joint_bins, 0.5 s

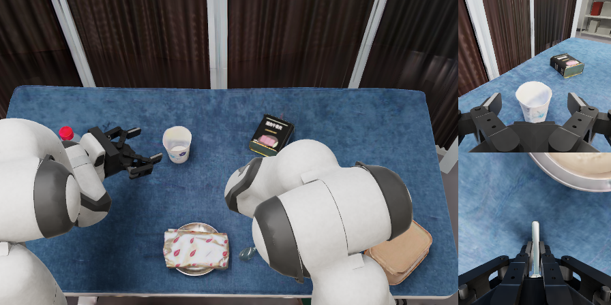R joints 52 8 -35 -160 41 155 -15, 323 -158 22, -14 17 -98, -80 -60 1, 8. L joints 9 8 -3 -148 -113 124 112, 512 145 147, 59 -72 -37, -77 -64 0, 85. Camera -204 -56 1359, 50 0 -87, 0 -100 0

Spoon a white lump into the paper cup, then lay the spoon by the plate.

130 122 126 121 125 133 136 144 128 128 128 128 128 128 128 255
